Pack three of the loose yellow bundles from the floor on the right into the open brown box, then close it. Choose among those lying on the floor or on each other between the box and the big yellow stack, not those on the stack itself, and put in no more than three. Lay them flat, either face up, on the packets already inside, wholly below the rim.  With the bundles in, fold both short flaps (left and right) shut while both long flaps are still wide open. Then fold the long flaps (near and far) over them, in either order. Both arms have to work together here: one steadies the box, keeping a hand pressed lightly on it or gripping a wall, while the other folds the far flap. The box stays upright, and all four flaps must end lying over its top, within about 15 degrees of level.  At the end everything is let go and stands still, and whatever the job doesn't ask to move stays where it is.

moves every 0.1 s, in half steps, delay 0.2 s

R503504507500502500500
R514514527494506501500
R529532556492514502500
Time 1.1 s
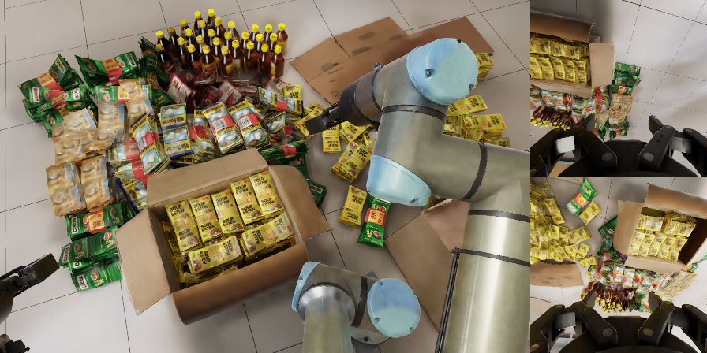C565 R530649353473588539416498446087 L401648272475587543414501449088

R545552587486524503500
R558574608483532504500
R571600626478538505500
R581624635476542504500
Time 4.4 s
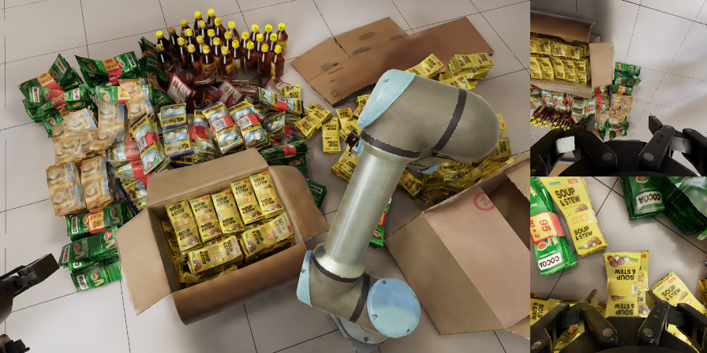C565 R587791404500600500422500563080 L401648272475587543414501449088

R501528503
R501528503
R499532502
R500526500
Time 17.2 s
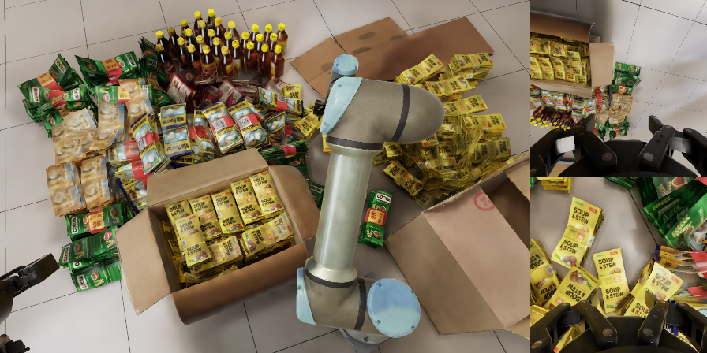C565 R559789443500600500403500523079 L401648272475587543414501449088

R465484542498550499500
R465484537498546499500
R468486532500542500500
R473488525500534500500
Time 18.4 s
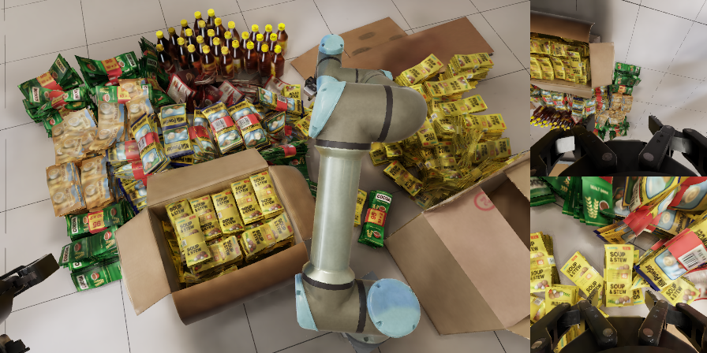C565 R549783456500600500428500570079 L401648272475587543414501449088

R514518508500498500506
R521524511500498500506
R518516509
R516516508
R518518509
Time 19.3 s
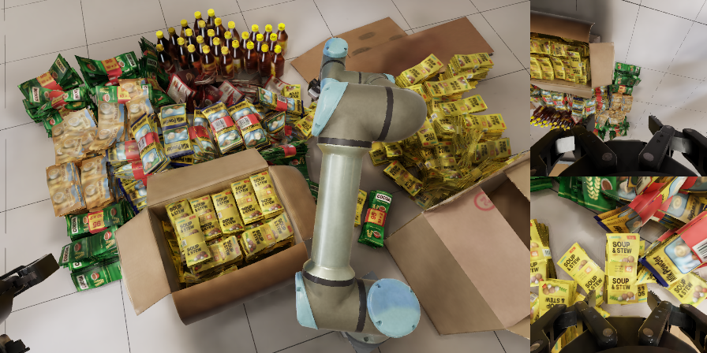C565 R553789459500600500428500569085 L401648272475587543414501449088

R502532501
R502528501
R502528501
R503530499
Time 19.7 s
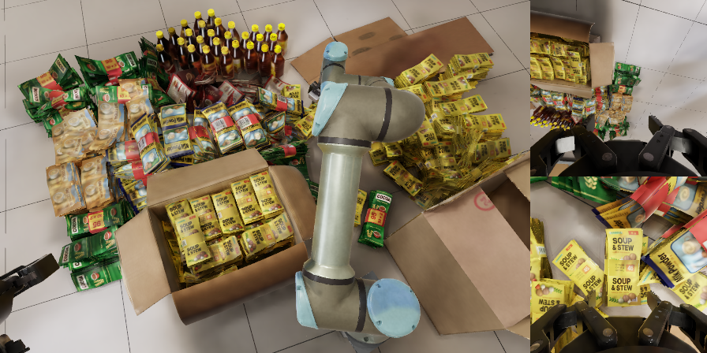C565 R554794459500600500428500569085 L401648272475587543414501449088

R503534499
R502526501
R503520502
R503516502
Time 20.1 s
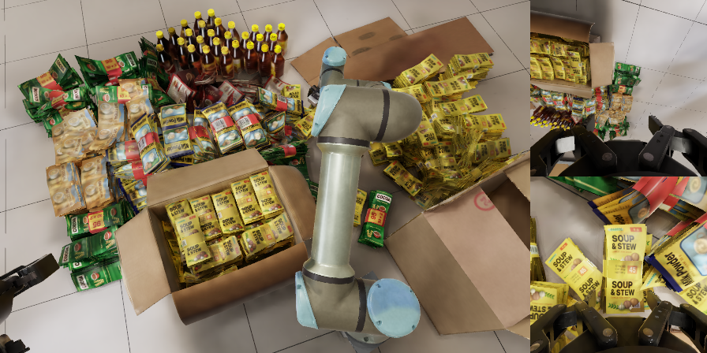C565 R554799459500600500428500569085 L401648272475587543414501449088

R502512501500498500460
R502506501500498500460
R502500501500500500460
R503500499500500500460
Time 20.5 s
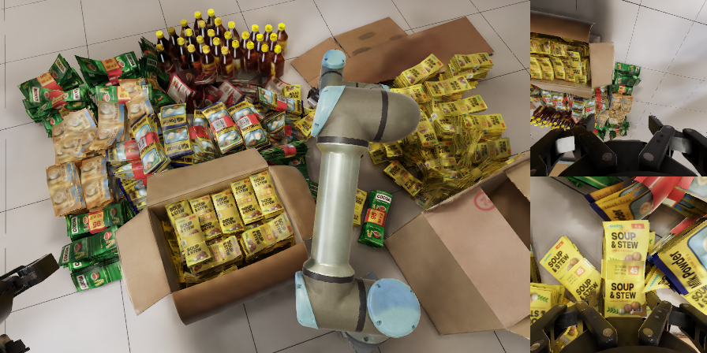C565 R554802459500600500427500569077 L401648272475587543414501449088

R503500499500500500460
R503500499500500500460
R503500499500502500460
hold
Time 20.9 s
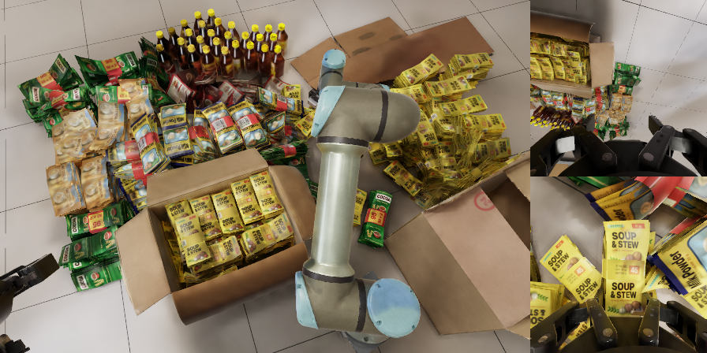C565 R554802459500600500427500568063 L401648272475587543414501449088

hold
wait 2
R501466498
R501432498
R500390500500482500490
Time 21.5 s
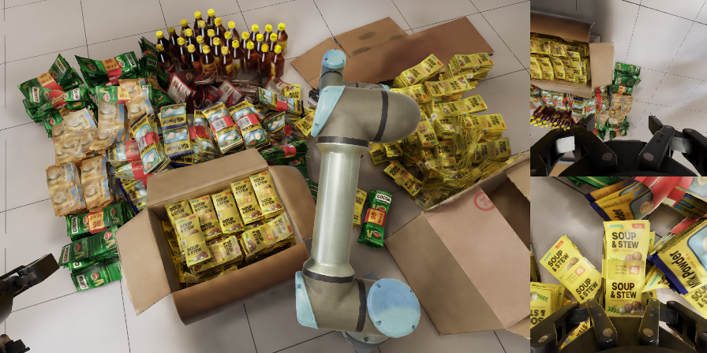C565 R554802459500600500427500569063 L401648272475587543414501449088

R502374504500466500490
R498368492500456500490
R493370481500458500490
R486378458503462499490
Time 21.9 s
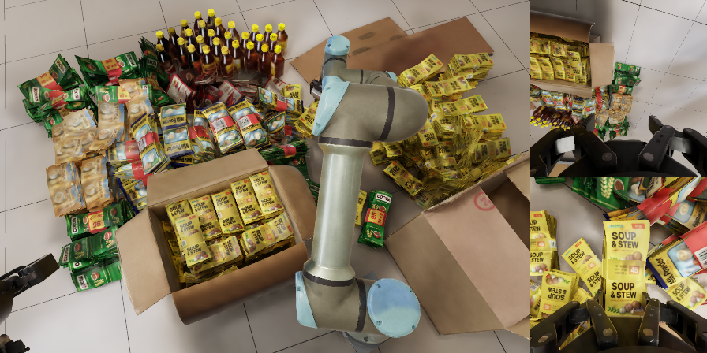C565 R554787459499600499421500561062 L401648272475587543414501449088

R477384446503464499490
R472396427503468499490
R469404420500468500490
R467412412500468500490
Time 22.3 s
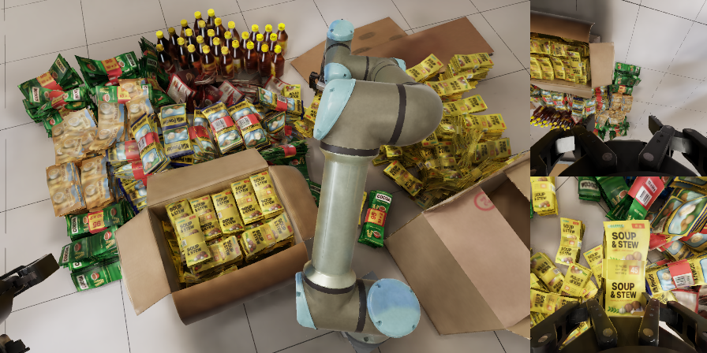C565 R551764451500600500407500538062 L401648272475587543414501449088

R466412411500468500490
R466410411502470501490
R466410411500470500490
R467412412500470500490
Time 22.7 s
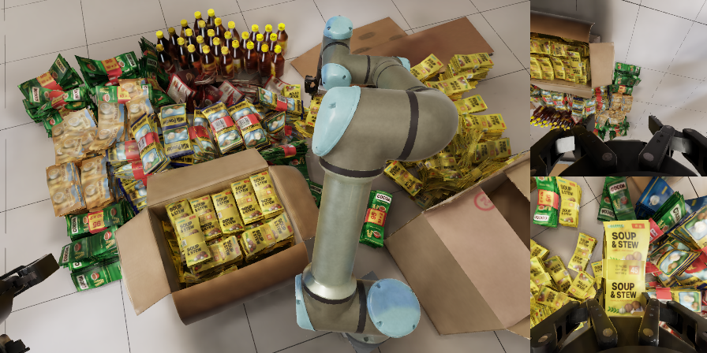C565 R546748435500600499402500519062 L401648272475587543414501449088

R466412411501468498490
R467412409503468499490
R466412411502468501490
R467412412500470500490
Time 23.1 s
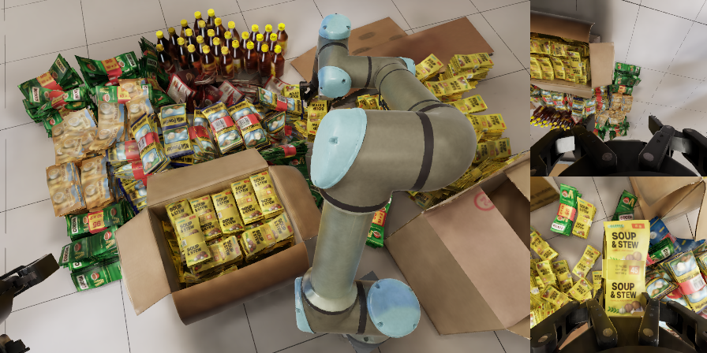C565 R540733419500600499400500499062 L401648272475587543414501449088

R466414411500470500490
R467412409501468498490
R467414409500468500490
R468416415500470500490
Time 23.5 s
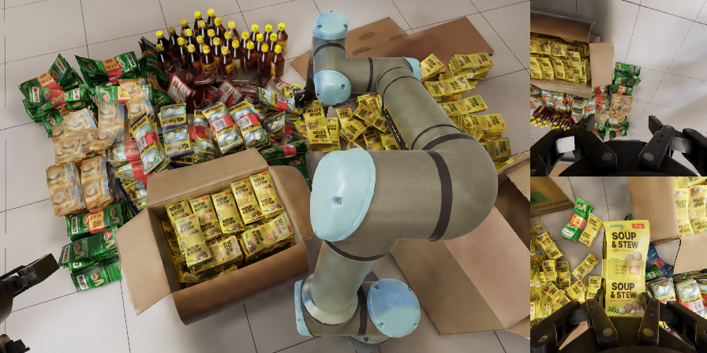C565 R534718403500600499402500480062 L401648272475587543414501449088

R469420417502472501490
R480450448502482501490
R491476476500492500490
hold
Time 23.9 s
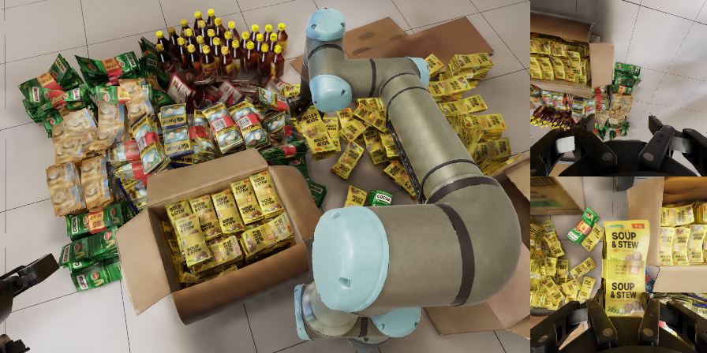C565 R528703388500600499407500462062 L401648272475587543414501449088

hold
hold
hold
R481508493
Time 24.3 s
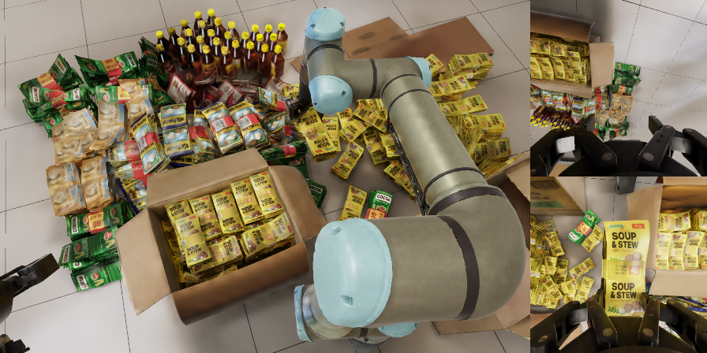C565 R528702387500600499408500461062 L401648272475587543414501449088

R433532475
R368564444
R314594406
R285612365
R286620328
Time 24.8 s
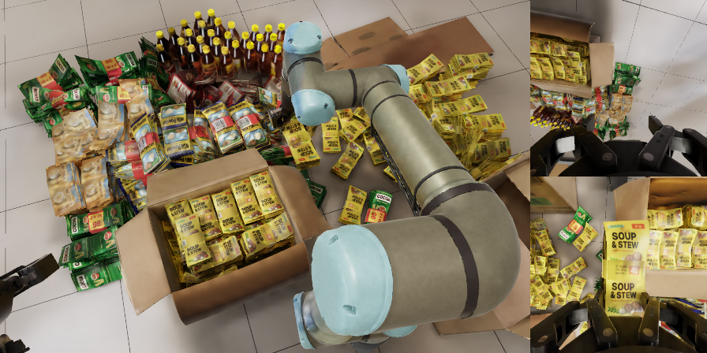C565 R517707383500600499408500461062 L401648272475587543414501449088

R307616303
R346602304
R390580331
R437552386
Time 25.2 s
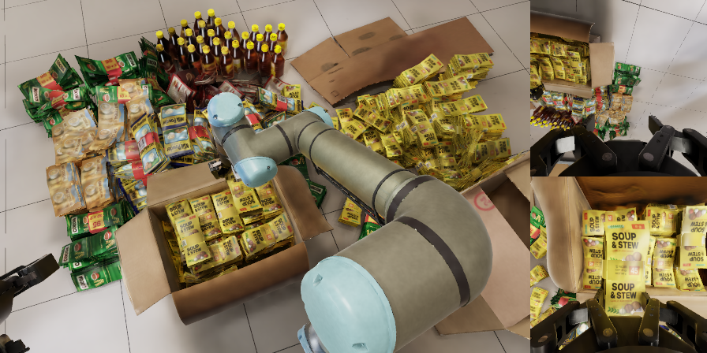C565 R479727355500600499408500461062 L401648272475587543414501449088

R474524447
R494508487
hold
hold
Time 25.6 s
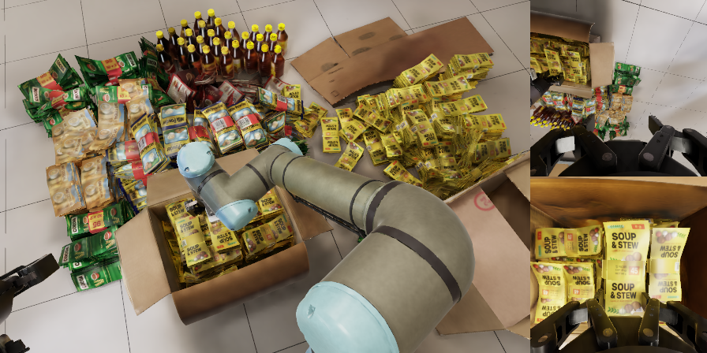C565 R465738332500600499408500461062 L401648272475587543414501449088

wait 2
R502512501
R502524501
R503534499
R500522500
R500522500
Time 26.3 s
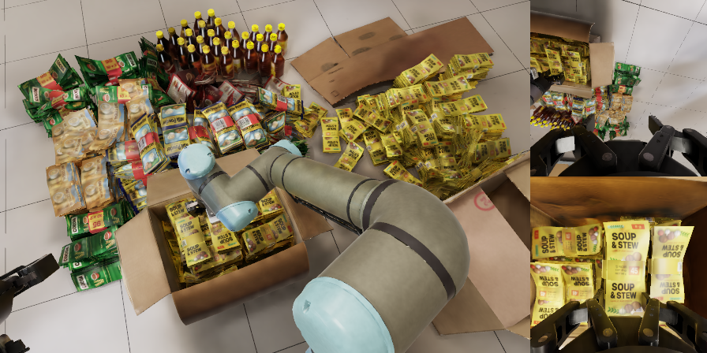C565 R465740332500600499408500461062 L401648272475587543414501449088

R500524500
R500534500
R501522498
R500516500
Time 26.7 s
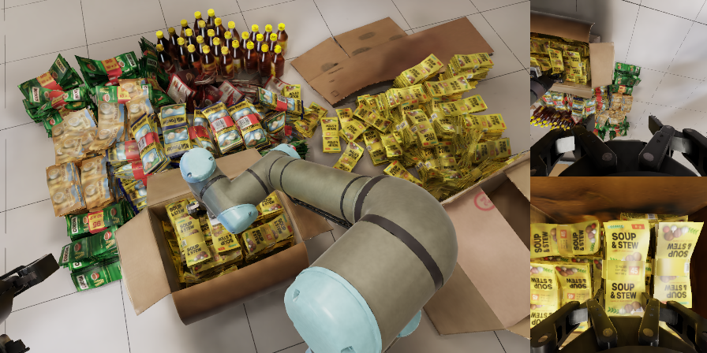C565 R465745332500600499408500461062 L401648272475587543414501449088

R500512500
R500510500500500500517
R501504498500500500517
R501500498500500500517
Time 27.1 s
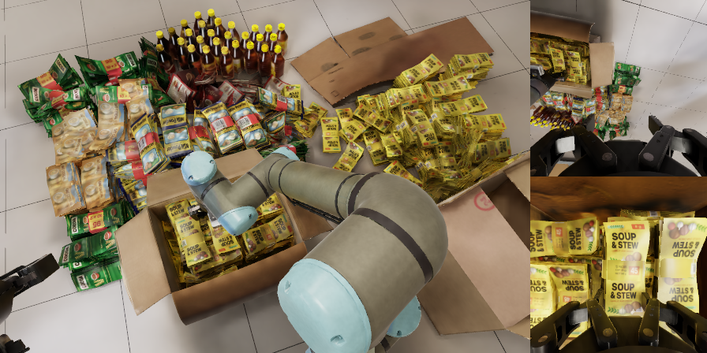C565 R465748332500600499408500461062 L401648272475587543414501449088

R500498500500500500512
R500496500
R500494500
R500466500
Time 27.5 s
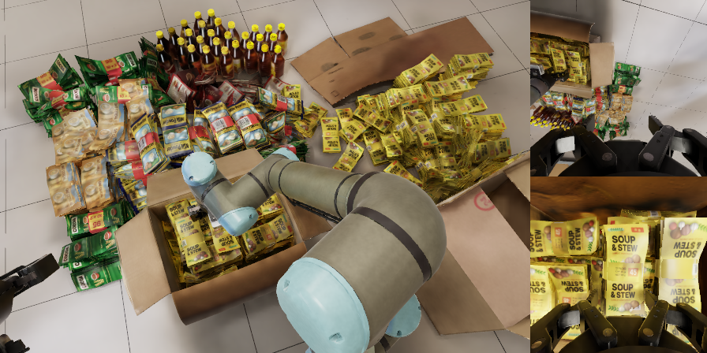C565 R465749331500600499408500461079 L401648272475587543414501449088

R500442500
R509412512
R520406524
R539412543
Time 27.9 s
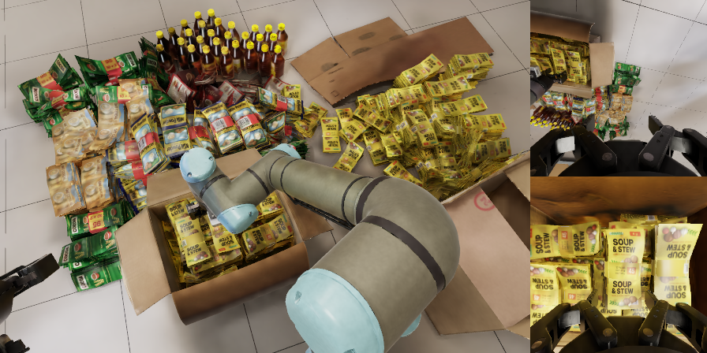C565 R465742331500600499408500461079 L401648272475587543414501449088

R551424555
R558438562
R557440561
R535464538
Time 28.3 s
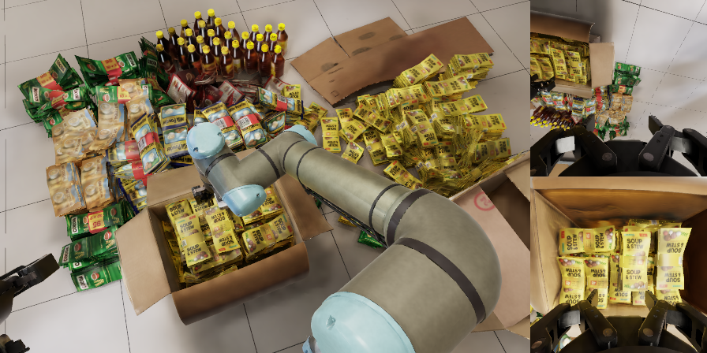C565 R471729337500600499408500461079 L401648272475587543414501449088

R516482517
hold
hold
R502506515
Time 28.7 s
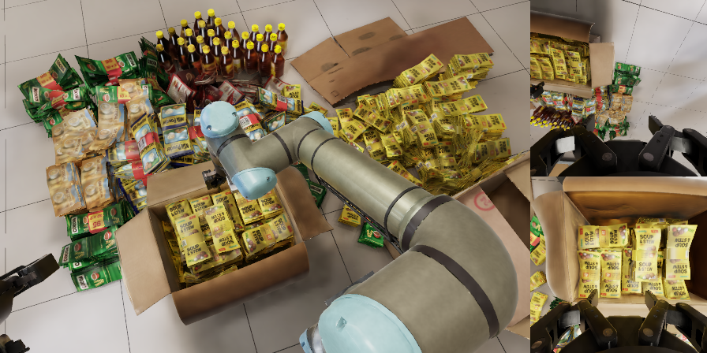C565 R478722345500600499408500461079 L401648272475587543414501449088

R514522561500506500500
R536550628500512500500
R568582690500518500500
R607614730500520500500
R652642749500524500500
R614600662500516500500
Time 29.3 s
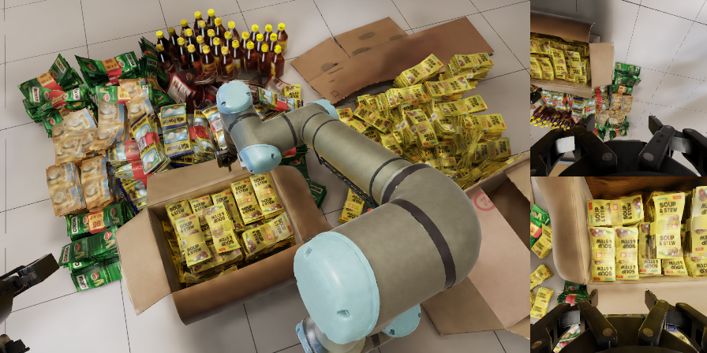C565 R486731369500600499405500468079 L401648272475587543414501449088

R641612653500518500500
R677634651500518500500
R663622636500518500500
R667624606500516500500
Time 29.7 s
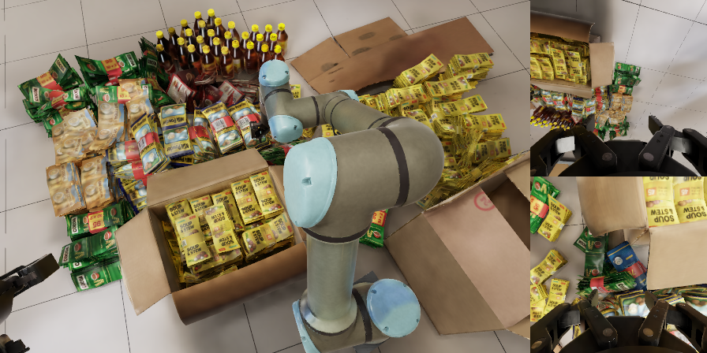C565 R510752402500600500402500479079 L401648272475587543414501449088

R680630590500516500500
R662616576500514500500
R638598547498512499500
R616584529500510500500
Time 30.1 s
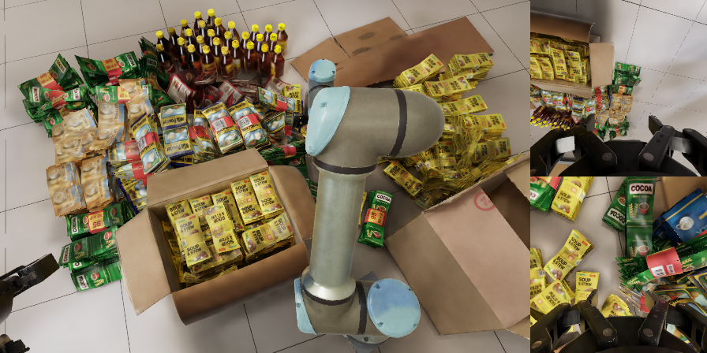C565 R543776424500600500400500490079 L401648272475587543414501449088

R620586530500510500500
R553540509
R514512504
hold
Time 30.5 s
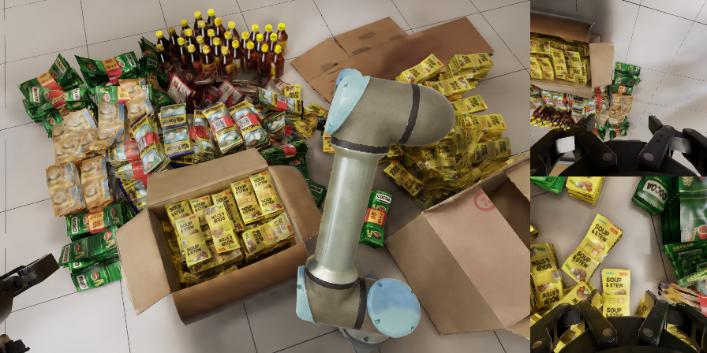C565 R562790429500600500400500496079 L401648272475587543414501449088

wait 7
R501510491
R501518484
R502526478
R501526479
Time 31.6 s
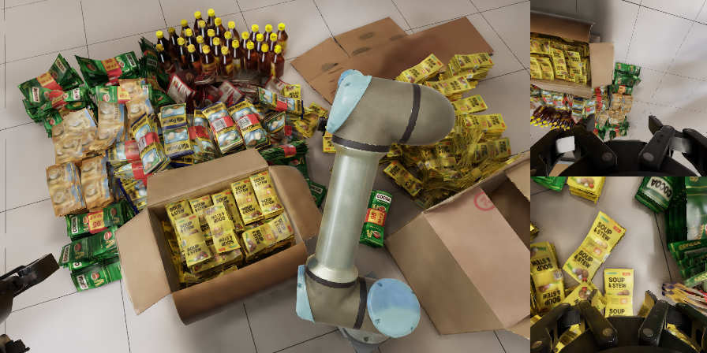C565 R564792429500600500400500496079 L401648272475587543414501449088

R502524482
R500526488
R501530494
R499534497
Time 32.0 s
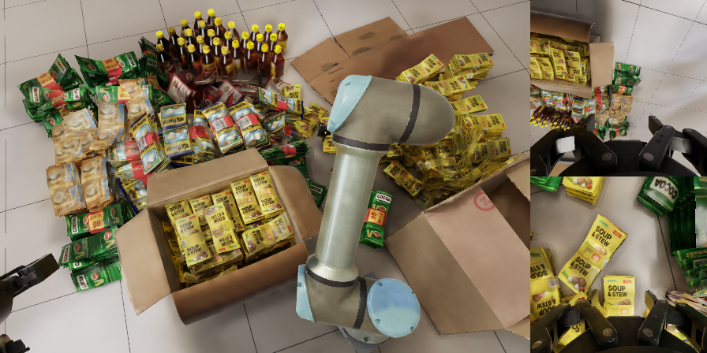C565 R564796426500600500400500496079 L401648272475587543414501449088

R500530500
R500530500
R500530500
R500532500
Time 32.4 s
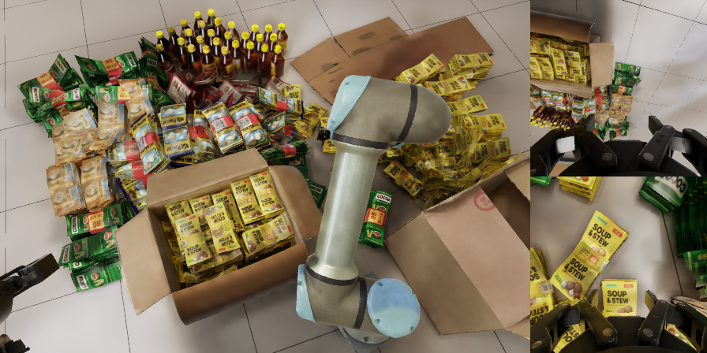C565 R564802425500600500400500496079 L401648272475587543414501449088

R499528502
R500524500
R500518500
R500510500500500500460
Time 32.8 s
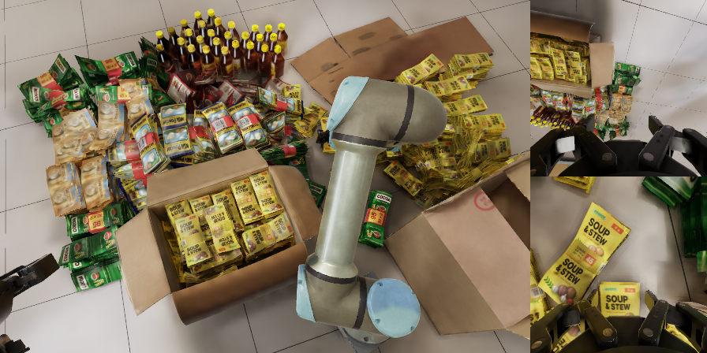C565 R564807425500600500400500496079 L401648272475587543414501449088

R499504502500500500460
R499500502500500500460
R497502498499500502460
R498500496500500500460
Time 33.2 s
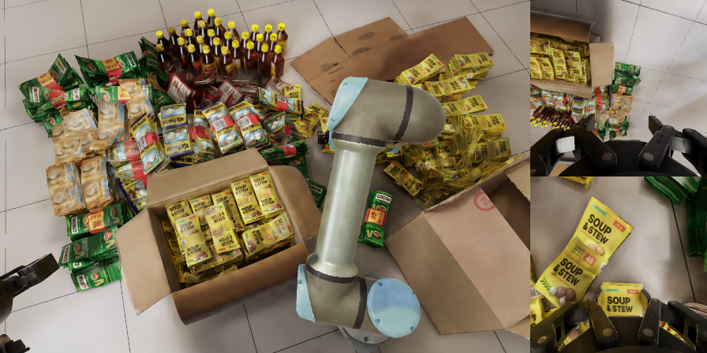C565 R564809426500600500400500496064 L401648272475587543414501449088

R498500496500500500460
R498500496500500500460
R498500496
R498500496
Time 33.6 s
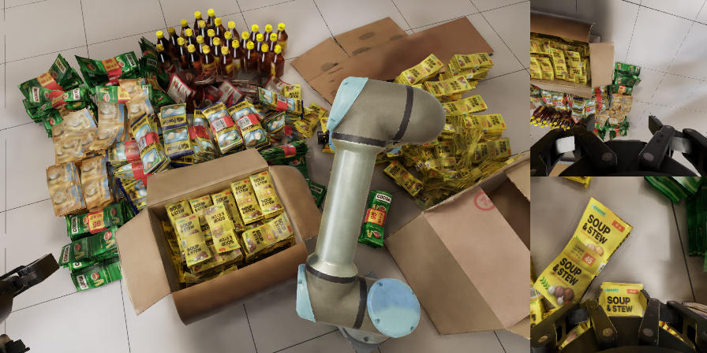C565 R564809426500600500400500496063 L401648272475587543414501449088

R498500496
R498500496
R491498488
R484496476
R482496475
R485478479
R488462481
R490430486
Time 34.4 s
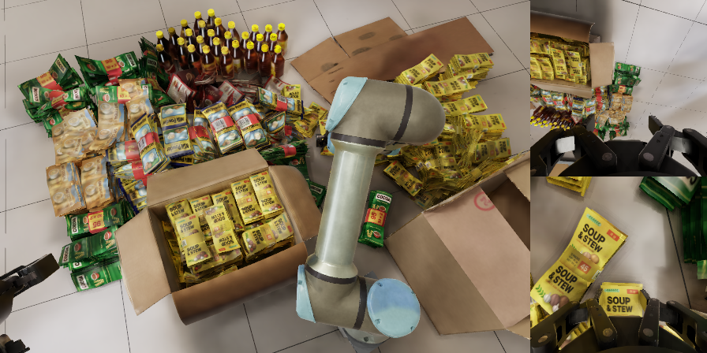C565 R563809423500600500400500497063 L401648272475587543414501449088

R495414497
R498390503500494500490
R497380501500486500490
R494372494500484500490
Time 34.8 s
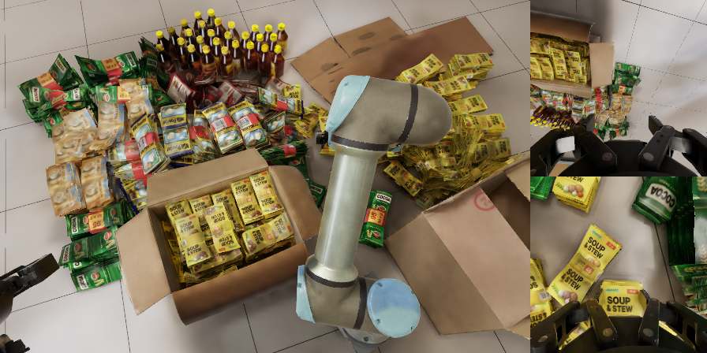C565 R561797420500600500400500496062 L401648272475587543414501449088

R490372486500486500490
R481376474500488500490
R475380464500488500490
R465388450503488499490
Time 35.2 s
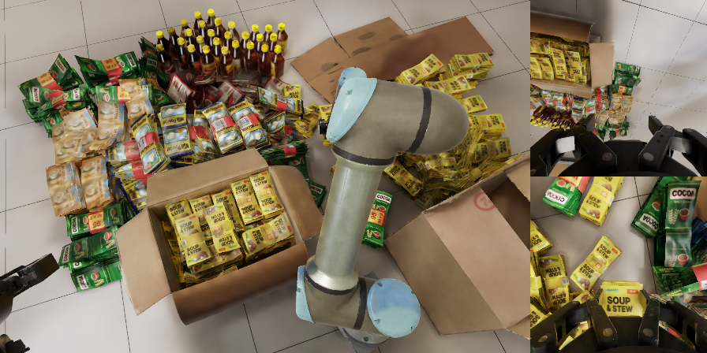C565 R560775419500600499401500488062 L401648272475587543414501449088

R462394444503488499490
R456398438500488500490
R459398437500490500490
R457396436500490500490
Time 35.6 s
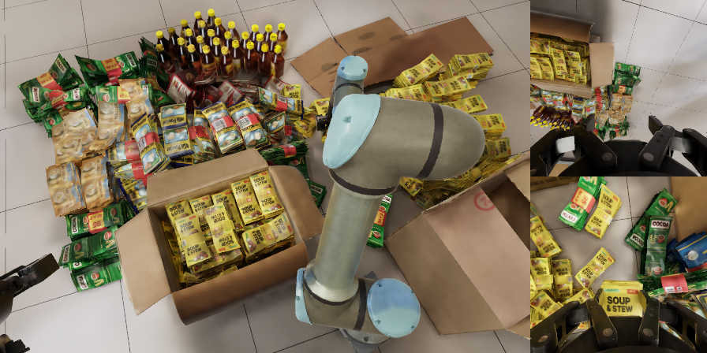C565 R555756410500600500402500481062 L401648272475587543414501449088

R458398434502488501490
R457398436500488500490
R458398434500488500490
R457398436501490498490
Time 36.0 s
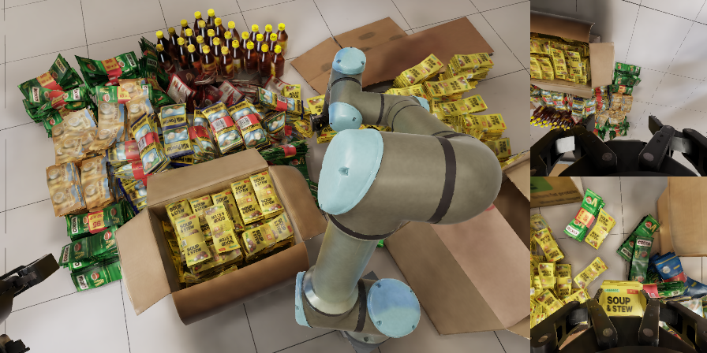C565 R548738398500600499403499474062 L401648272475587543414501449088

R458398434500488500490
R456400435500488500490
R458400434500488500490
R458402439503490499490
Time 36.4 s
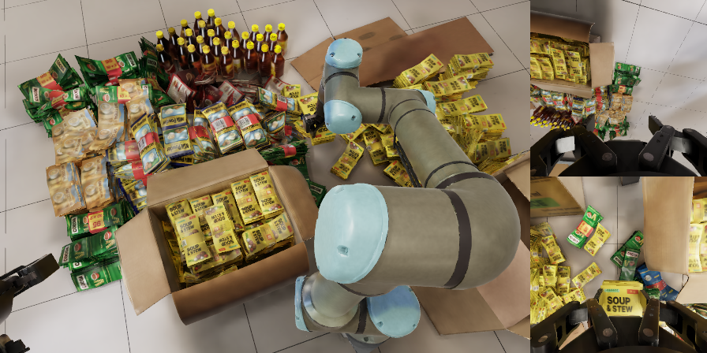C565 R540720387500600499405500467062 L401648272475587543414501449088

R461404441503490499490
R475438464502494501490
R489472484
hold
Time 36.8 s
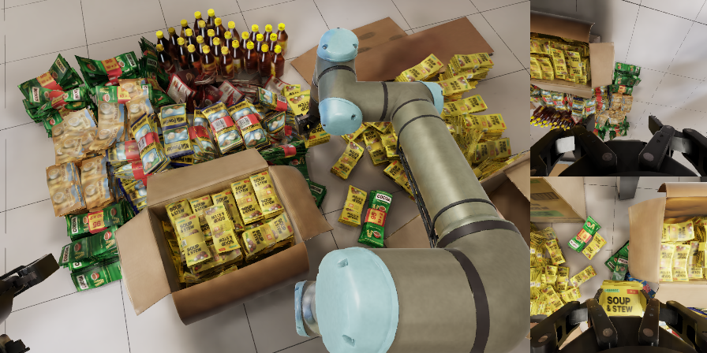C565 R534705377500600499408500462062 L401648272475587543414501449088

hold
hold
R483510490
R442540457
R390578408
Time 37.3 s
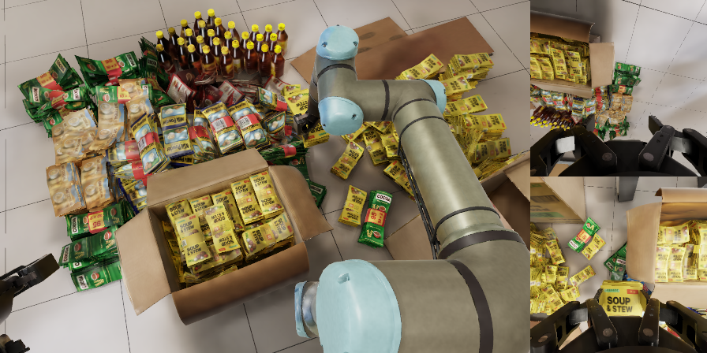C565 R532702375500600500408500461062 L401648272475587543414501449088

R354610356
R349626315
R367628289
R402616289
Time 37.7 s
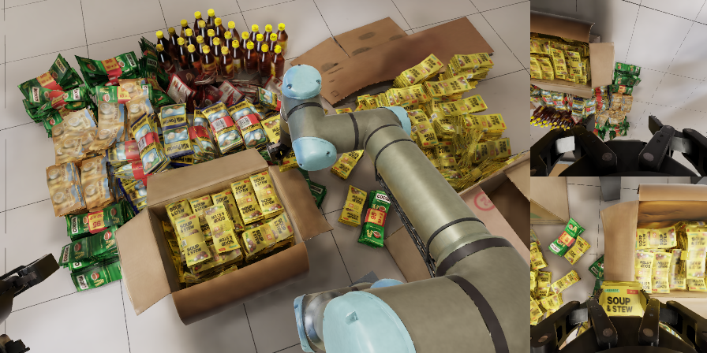C565 R513716357500600499408499461062 L401648272475587543414501449088

R439592317
R471558379
R490524444
R497506486
